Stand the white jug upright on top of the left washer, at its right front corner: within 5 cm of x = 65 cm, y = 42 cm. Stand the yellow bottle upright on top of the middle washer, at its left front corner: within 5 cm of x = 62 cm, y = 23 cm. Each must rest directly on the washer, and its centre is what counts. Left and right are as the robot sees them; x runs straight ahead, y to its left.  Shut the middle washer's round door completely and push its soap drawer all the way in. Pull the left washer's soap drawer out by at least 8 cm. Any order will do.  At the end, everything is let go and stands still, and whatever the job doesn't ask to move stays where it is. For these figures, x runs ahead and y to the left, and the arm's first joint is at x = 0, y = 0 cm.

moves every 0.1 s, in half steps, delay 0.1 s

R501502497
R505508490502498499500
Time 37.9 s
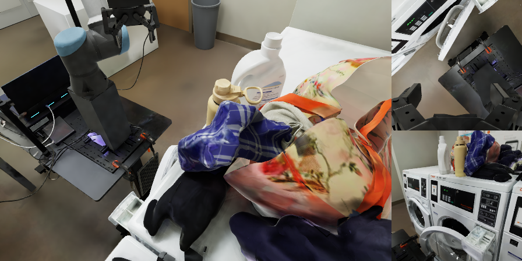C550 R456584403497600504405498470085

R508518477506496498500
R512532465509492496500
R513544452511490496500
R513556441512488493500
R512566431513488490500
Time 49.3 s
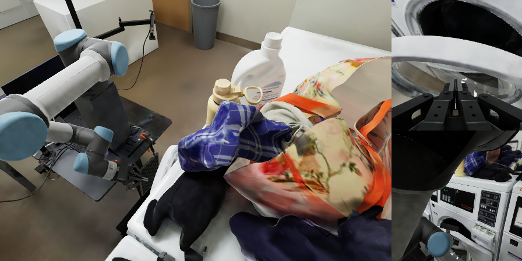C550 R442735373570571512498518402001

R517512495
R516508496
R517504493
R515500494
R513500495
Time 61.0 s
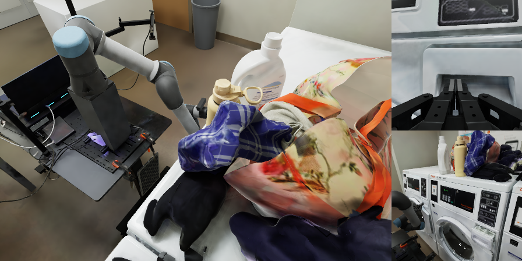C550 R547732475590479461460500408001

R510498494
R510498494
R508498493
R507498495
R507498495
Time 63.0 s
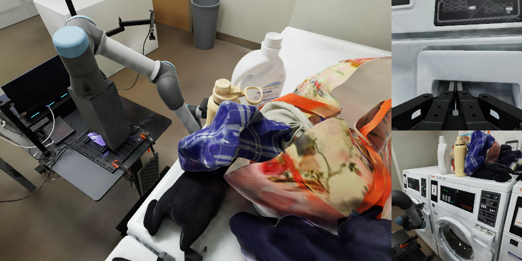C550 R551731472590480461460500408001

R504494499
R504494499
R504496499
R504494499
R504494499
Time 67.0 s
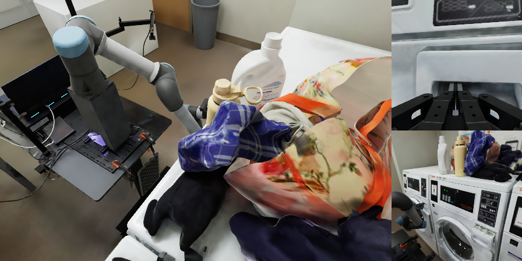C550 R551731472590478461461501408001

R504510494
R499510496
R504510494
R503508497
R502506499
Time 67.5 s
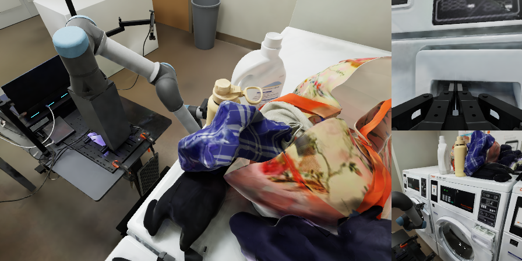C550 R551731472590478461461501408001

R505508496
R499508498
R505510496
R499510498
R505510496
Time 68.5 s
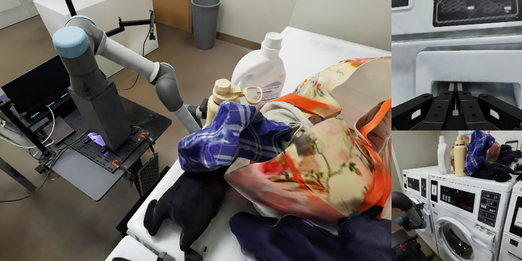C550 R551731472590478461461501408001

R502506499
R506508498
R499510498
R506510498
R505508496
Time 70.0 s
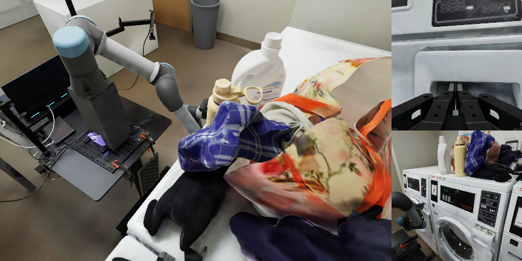C550 R551731472589478461460501408001

R504506499
R506508500
R500510500
R507510497
R507508497
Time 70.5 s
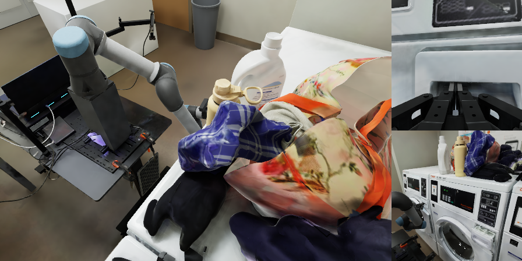C550 R551731472589478461460501408001

R502504499
R506508498
R502508499
R507510497
R506508498
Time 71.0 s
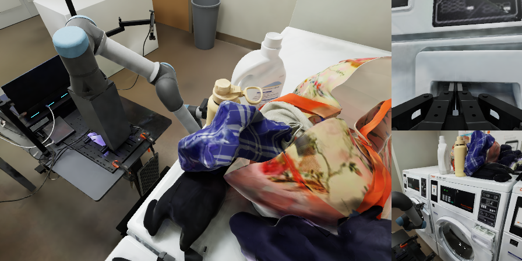C550 R551731472590478461460501408001

R502504499
R506508500
R501508497
R506510498
R501508497
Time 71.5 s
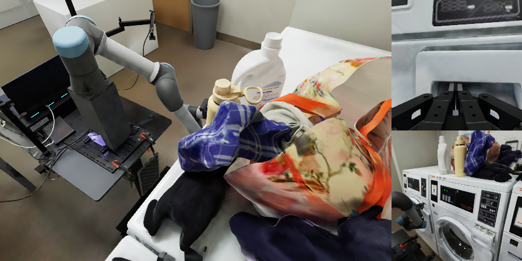C550 R551731472589478461460501408001

R505510496
R499510498
R505508496
R505508496
R502504499
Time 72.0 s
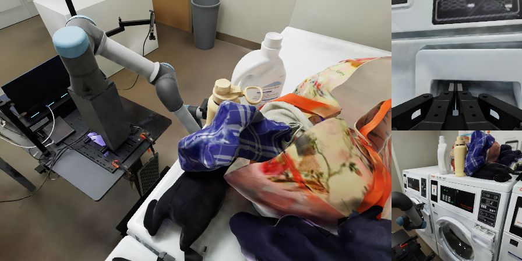C550 R551731472590478461460501408001

R506508498
R502508499
R506510498
R499510498
R507510495
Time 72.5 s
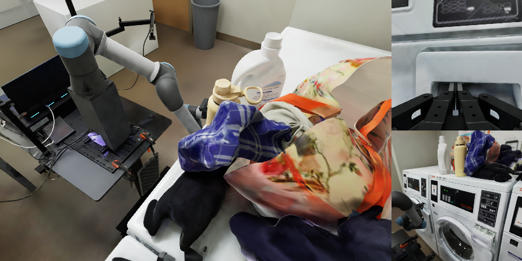C550 R551731472589478461461501408001

R505508496
R502506499
R507508497
R502508499
R506510498
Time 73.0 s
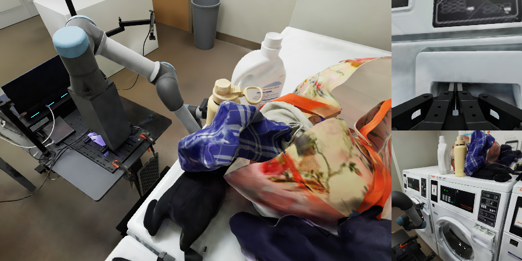C550 R551731472590478461461501408001

R499510498
R507510495
R505508496
R502504499
R506508498
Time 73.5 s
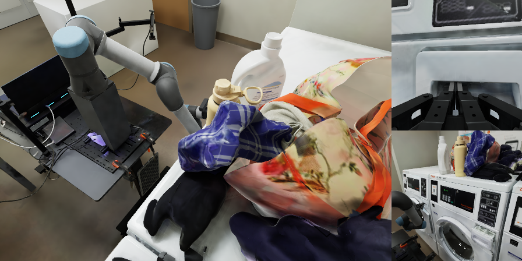C550 R551731472590478461460501408001

R502508499
R506510498
R501508497
R507510495
R502508495
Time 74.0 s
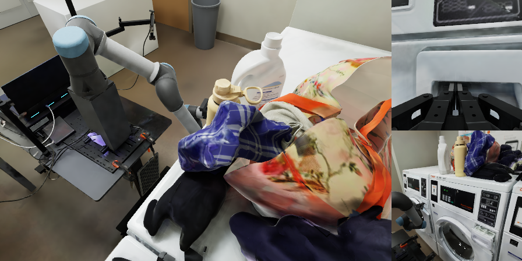C550 R551731472590478461461501408001

R501506497
R505508496
R499508498
R505510496
R499508498
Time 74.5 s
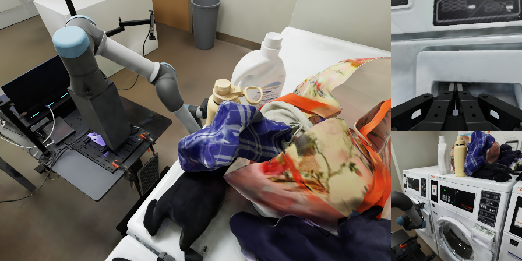C550 R551731472590478461461501408001

R503510497
R499510496
R505510496
R503508497
R502506499
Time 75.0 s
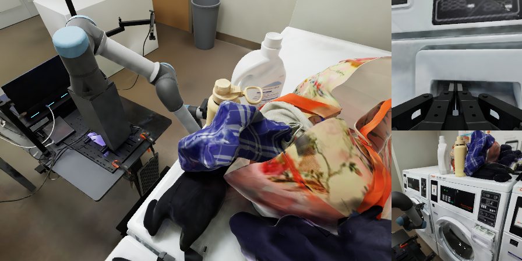C550 R551731472590478461461501408001

R506508498
R501508497
R507510495
R503508497
R501506497
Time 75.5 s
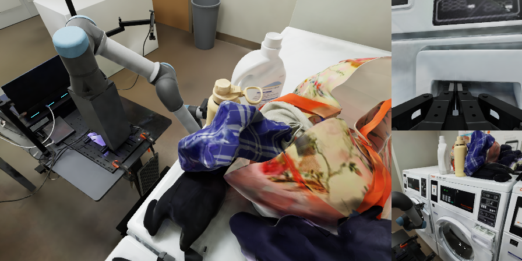C550 R551731472590478461461501408001

R505508496
R499510496
R503510497
R499508498
R504510494
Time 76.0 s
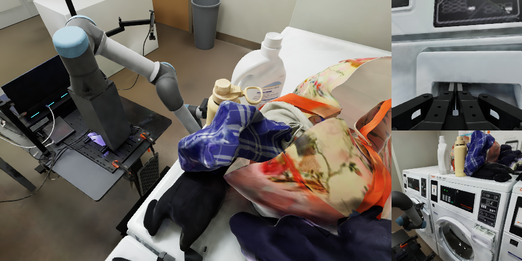C550 R551731472590478461461501408001

R499508498
R503510497
R499508498
R505510496
R503508497
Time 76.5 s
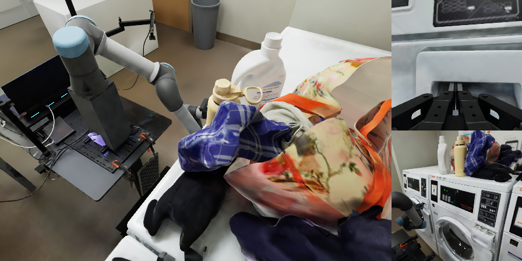C550 R551731472590478461461501408001

R502504499
R506508498
R499510498
R505510496
R503508497
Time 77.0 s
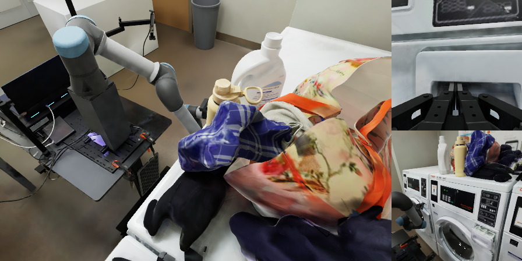C550 R551731472590478461460501408001

R502506499
R506510498
R502508499
R506510498
R505508496
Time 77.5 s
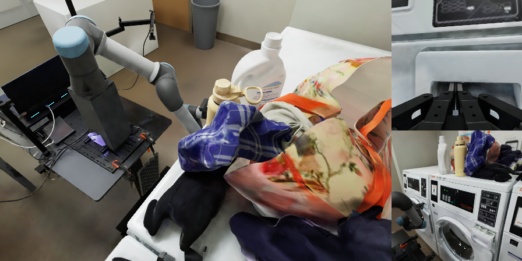C550 R551731472590478461460501408001

R499508498
R506510498
R500510500
R504510499
R500510500
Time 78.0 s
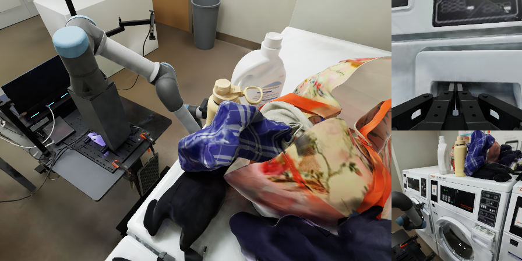C550 R551731472589478461461501408001

R494506502
R497508503
R494506502
R497506503
R497506503
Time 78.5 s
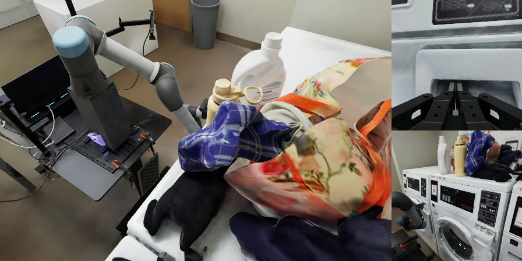C550 R551731472590479461460501408001

R497506503
R494506502
R496506501
R498504501
hold
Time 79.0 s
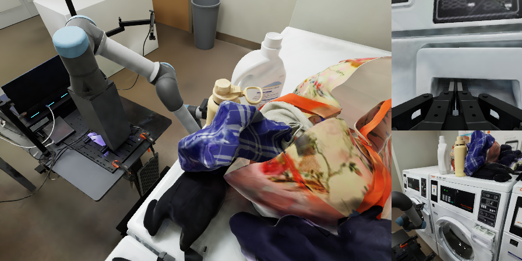C550 R551732472590479461460500408001

hold
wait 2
R498496501
R498494501
R501490502
R503490501
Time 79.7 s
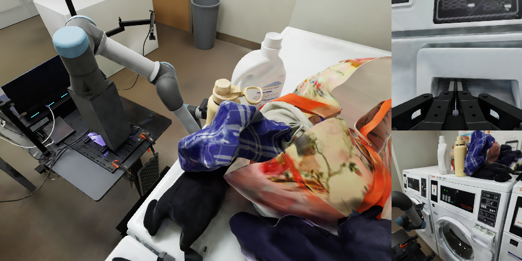C550 R550732472590480461460500408001

R503490501
R501492502
R503492501
R503494501
R504494500
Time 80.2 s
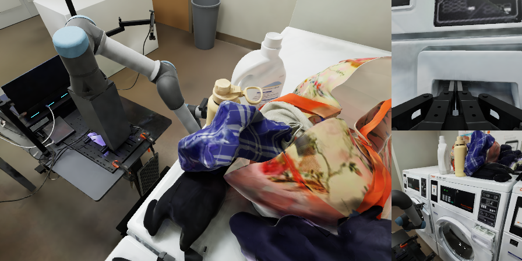C550 R550731473590480461460500408001

R504494500
R504496500
R504496500
R503496501
R502496499
R502496499
R500494500
R501494502
R497494503
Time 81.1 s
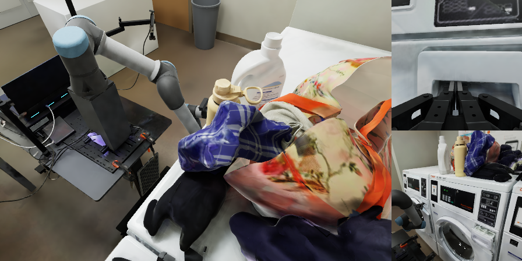C550 R550731473590480461460500408001

R495494504
R488494509
R485494510
R478494515
R475494518
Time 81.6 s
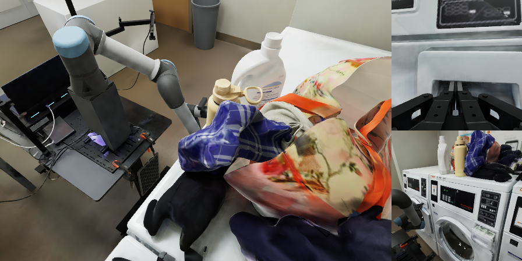C550 R548731474590480461460500408001

R482494514
R482494514
R480494514
R482494514
R482494514
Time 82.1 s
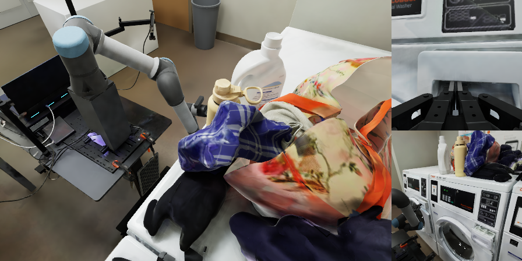C550 R543731477590480461460500408001

R480494514
R482494514
R482494514
R480494514
R482494514
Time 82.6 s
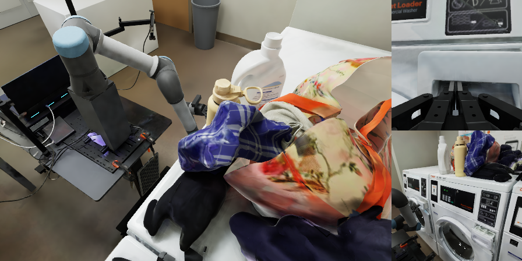C550 R539731480590480461460500408001

R482494514
R480494514
R482494514
R482494514
R480494514
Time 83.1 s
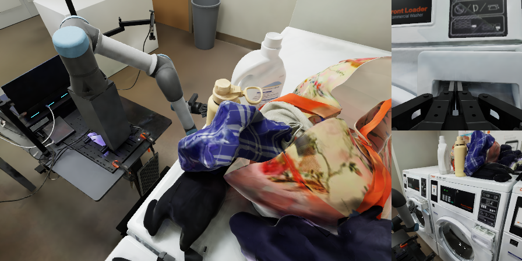C550 R534731483590480461460500408001

R482494514
R485494510
R487496510
R488498509
R495502504
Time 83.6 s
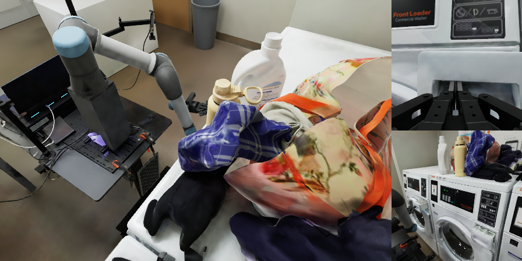C550 R531731486590480461460500408001

R495506504
R493510505
R485512510500498504499
R475512514500500506499
R471510518502500510499
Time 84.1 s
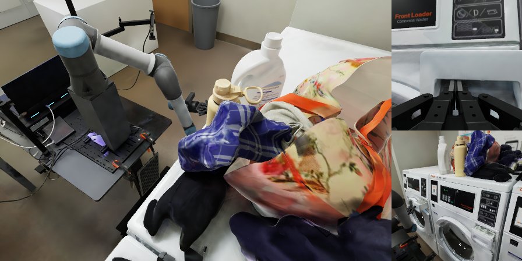C550 R529731487590480461461500408001

R471508520504500509499
R476502522505500513516
R481498523506500515516
R487474522508502520537
R489456521510504524526
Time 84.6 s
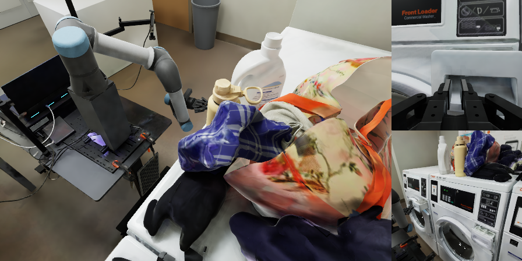C550 R525731492591489461460500408015

R491428516512506532540
R492420507516506536531
R490410495518506540540
R489412489520506539531
R486412482520508539526
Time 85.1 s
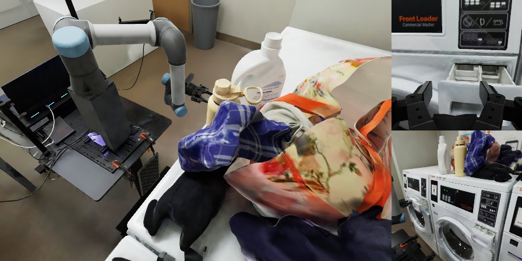C550 R523714494589517458457500410065

R486412480521510541514
R490444485513508527500
R493478492505504513500
R497508497
R494508496
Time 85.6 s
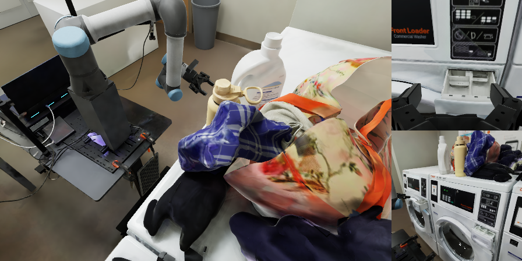C550 R522699492581539457453500412085

R496508495
R494508496
R496508495
R497506497
R497504499
hold
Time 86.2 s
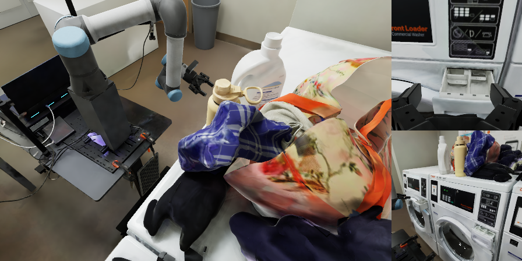C550 R521700491581540456453499412085

hold
R495456493502500506500
R490412485506500510500
R487376479508502516500
R490376480510502515500
R493374477510502513500
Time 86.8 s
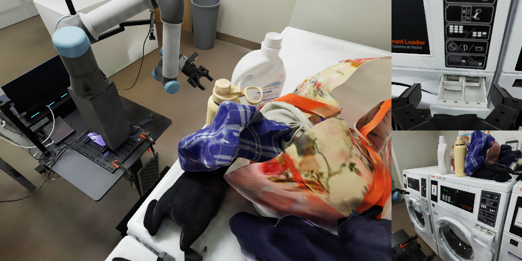C550 R519686489577547457452499412085

R493376472508502510500
R497376465506500509500
R497378460505500507500
R500380451504500505500
R501382448503500503500
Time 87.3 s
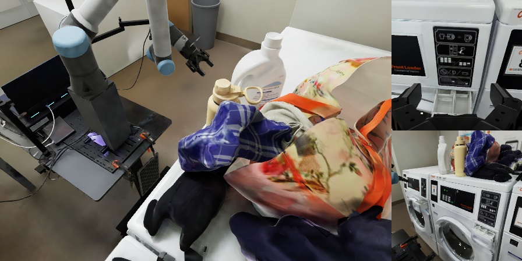C550 R518659482573556459452499412085

R503384441
R503386441
R504386438501498502500
R504386438
R503386437
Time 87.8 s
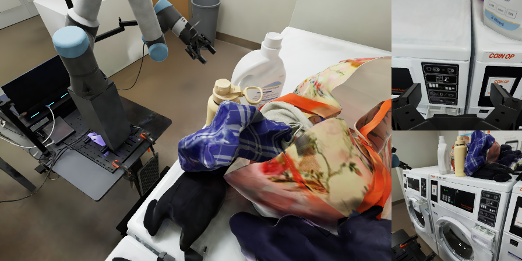C550 R518634468572558461452499412085

R502388439502498499500
R502386439
R502386439
R501386437500498500500
R501386437
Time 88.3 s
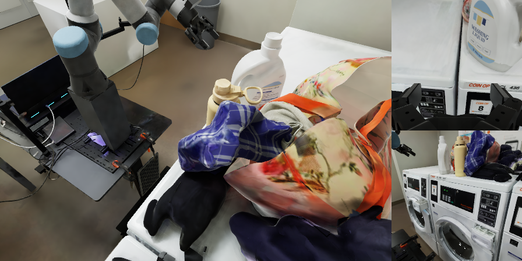C550 R518609455572558462453499411085

R502386439
R504384438500498500500
R504384438
R503384437
R502384439500498500500
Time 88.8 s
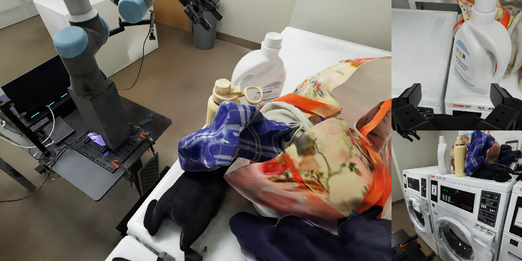C550 R519584441572559463455499411085

R502384439
R502422461
R502464482
R500494500
R500496500
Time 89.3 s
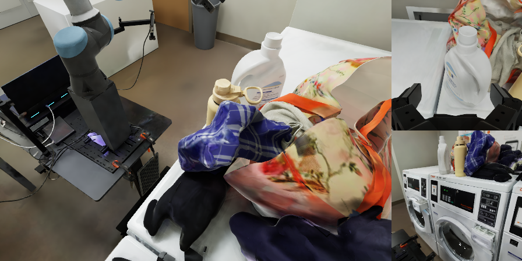C550 R519568432572560464456499410085

R500496500
R500496500
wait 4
R532506477502494499500
R600528420501486497500
R653554360500478496500
R638558358499480496500
R570534416499488498500
R518512476
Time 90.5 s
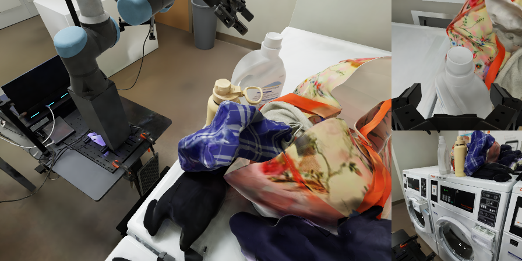C550 R541575411577558472466500406085

R500502500
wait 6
R507508497
R515514494
R522518491
R523516493
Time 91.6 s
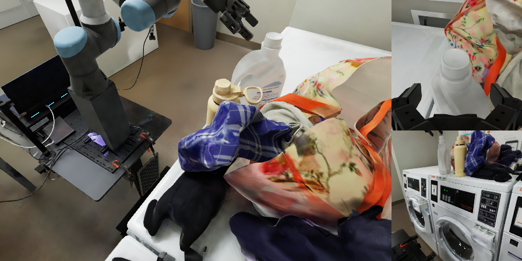C550 R544577409577558473467500406085

R525514492
R525514492
R525514492
R526514494
R526512494
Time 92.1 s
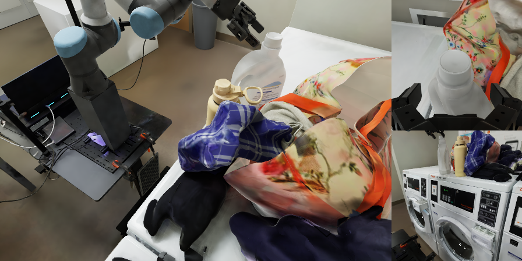C550 R549581407577558473467500406085

R525512492
R525514492
R525514492
R526514494
R524512495
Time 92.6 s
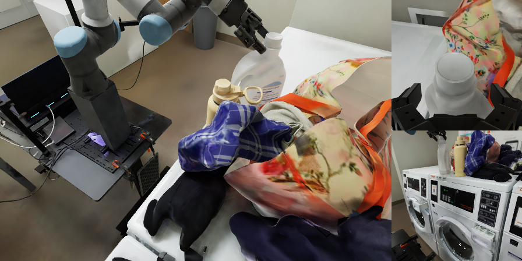C550 R554585405577558473467500406085

R524512495
R521512494
R517508495
R512504497
R506500500499500498460
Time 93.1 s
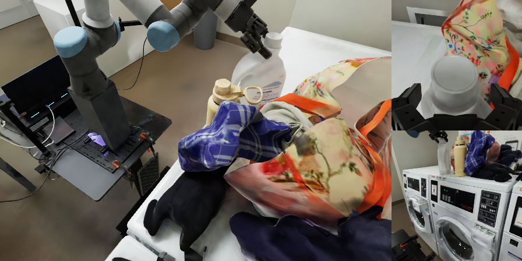C550 R558588404577558473467500406085

R504498500499500498460
R503498501499500498460
R503498501500500500460
R501500502500500500460
R500502500500500500460
